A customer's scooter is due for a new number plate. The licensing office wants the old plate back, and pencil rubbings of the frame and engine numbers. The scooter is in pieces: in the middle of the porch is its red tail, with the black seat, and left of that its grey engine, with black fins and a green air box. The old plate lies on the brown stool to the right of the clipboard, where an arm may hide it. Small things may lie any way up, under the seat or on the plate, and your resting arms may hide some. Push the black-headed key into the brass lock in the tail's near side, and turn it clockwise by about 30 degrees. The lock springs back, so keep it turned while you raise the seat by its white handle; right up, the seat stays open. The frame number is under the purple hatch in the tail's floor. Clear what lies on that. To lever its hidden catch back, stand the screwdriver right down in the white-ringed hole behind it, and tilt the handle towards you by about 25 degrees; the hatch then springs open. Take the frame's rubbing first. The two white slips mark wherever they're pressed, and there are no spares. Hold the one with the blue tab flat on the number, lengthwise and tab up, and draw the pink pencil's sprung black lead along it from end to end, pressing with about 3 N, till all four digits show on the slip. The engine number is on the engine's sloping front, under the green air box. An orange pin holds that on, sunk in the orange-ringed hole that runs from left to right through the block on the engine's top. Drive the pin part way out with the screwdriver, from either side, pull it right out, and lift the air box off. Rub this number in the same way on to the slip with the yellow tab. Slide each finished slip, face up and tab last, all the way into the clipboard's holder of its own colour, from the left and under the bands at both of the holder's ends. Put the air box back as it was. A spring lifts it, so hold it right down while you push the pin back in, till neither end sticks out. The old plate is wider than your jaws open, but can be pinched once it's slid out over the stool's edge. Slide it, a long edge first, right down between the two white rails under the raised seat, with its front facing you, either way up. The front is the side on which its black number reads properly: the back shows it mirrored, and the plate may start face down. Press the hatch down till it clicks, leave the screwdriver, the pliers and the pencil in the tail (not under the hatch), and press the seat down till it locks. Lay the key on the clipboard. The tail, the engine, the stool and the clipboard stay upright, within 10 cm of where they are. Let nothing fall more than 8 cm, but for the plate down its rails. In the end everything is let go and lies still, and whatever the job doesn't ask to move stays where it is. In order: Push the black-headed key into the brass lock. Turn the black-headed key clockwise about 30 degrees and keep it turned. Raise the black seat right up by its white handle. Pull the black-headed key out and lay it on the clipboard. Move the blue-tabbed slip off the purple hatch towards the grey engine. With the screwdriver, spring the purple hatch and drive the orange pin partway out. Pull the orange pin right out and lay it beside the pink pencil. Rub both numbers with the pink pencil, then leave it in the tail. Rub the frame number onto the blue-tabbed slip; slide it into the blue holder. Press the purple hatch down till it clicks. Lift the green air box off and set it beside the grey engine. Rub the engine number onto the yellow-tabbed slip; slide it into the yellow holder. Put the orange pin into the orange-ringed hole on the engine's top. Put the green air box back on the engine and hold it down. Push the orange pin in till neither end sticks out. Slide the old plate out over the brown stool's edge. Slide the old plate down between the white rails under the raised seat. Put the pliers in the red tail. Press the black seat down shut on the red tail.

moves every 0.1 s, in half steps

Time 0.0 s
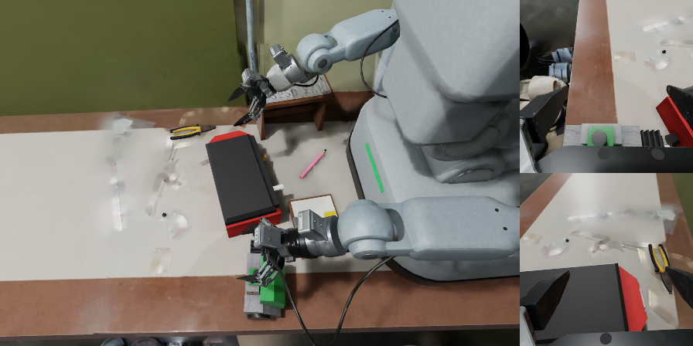C557 R470670416421559483479500598102e615616458 L477676307419558503503499600102e629620300

R516494512490504496500
R529486525482508495500
R558472553467516493493
R582464573453522492493
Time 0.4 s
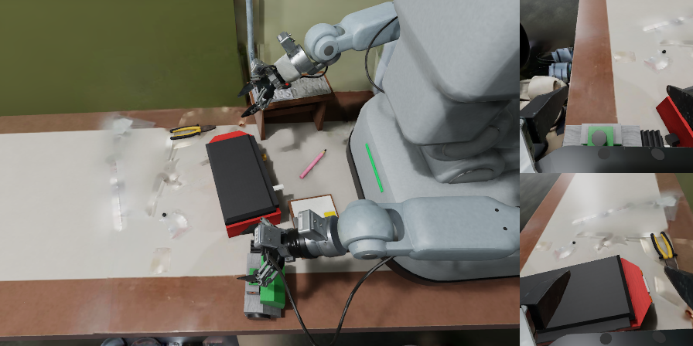C557 R479667423423559477487521597098e624609458 L477676307419558503503499600102e629620300

R594464588457520497488e602406507
R597468590460516503491e595398508
R599482586470506514485
R600496589481504523489
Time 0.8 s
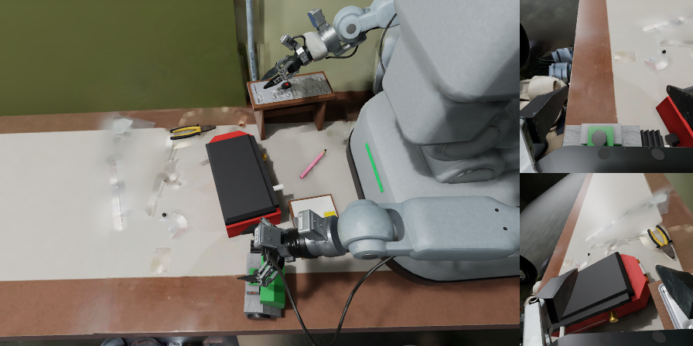C557 R498659438416544467490547588083e642592457 L477676307419558503503499600102e629620300

R592520579497496531483
R579532566511490538488
R561546553527486540482
R548552544538486541487
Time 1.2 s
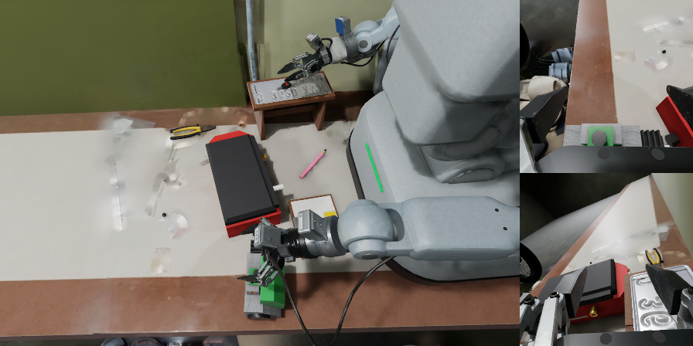C557 R512664449410520462469529590064e644590454 L477676307419558503503499600102e629620300

R532558539552484530480e473540502
R524566537562484518486e478530501
R513550539555490492490
R507538542546500468500
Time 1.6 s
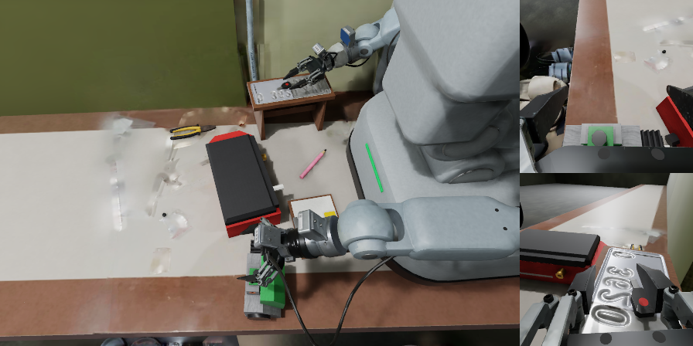C557 R517677457414535464458492591047e642593455 L477676307419558503503499600102e629620300

R504510531533502459500
R499494523521506456500
R500488519513508456500
R500486514508508458500e496458547
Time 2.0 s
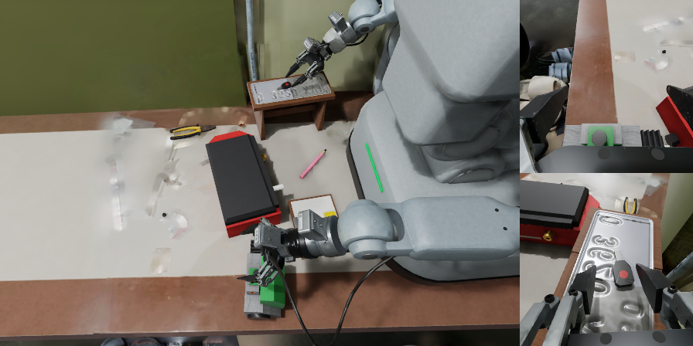C557 R519678463430567475461493592046e646584460 L477676307419558503503499600102e629620300

R499484513504508460500e483472553
R499486513504508460500
R496488510502506471500
R491488506501504484500
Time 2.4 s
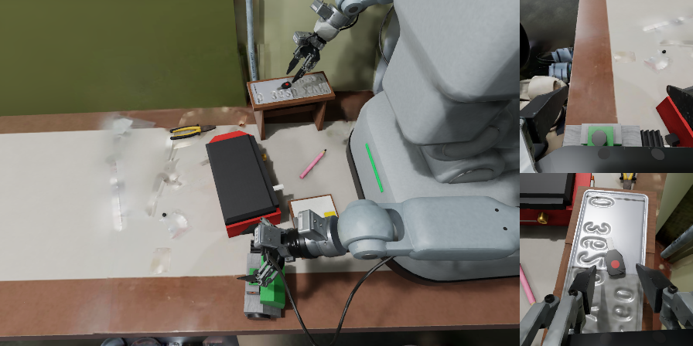C557 R520677466448583480466501594046e642580469 L477676307419558503503499600102e629620300

R496494502500502493500
R496494500e495496511
R497496498e496494510
hold
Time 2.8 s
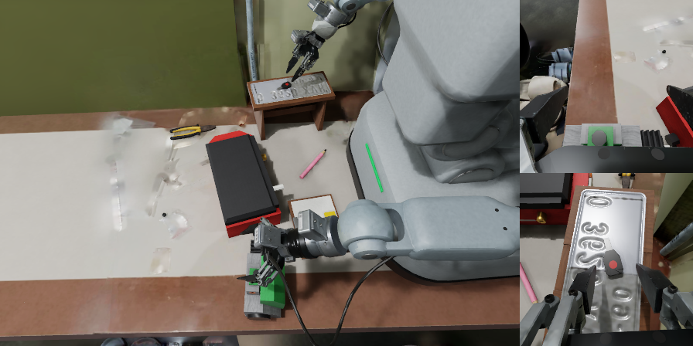C557 R519676466450584481467502594046e641580470 L477676307419558503503499600102e629620300

hold
hold
R498508496
R499518494500496500500
R495530497
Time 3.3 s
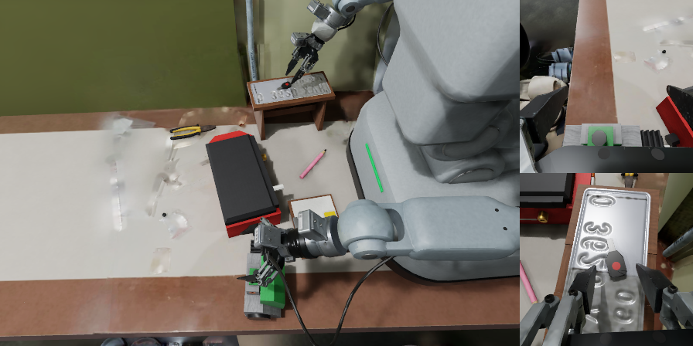C557 R519678465450584480465502594046e640581471 L477676307419558503503499600102e629620300

R492538497
R494530498e484508514
R496522500e488500516
R499512502
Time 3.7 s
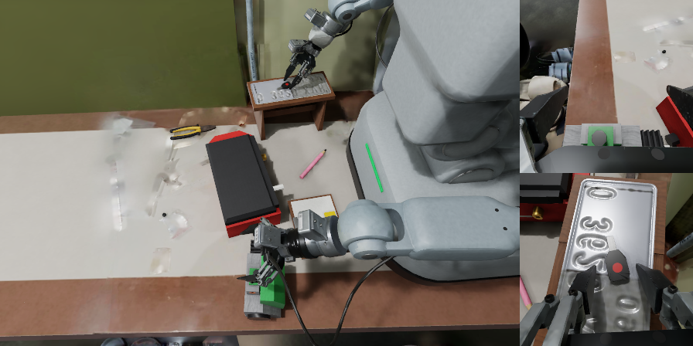C557 R518684465450584480465502594046e637582473 L477676307419558503503499600102e629620300

R502506501
R498500503500500500460
R499500502500500500460
R499500502500500500467
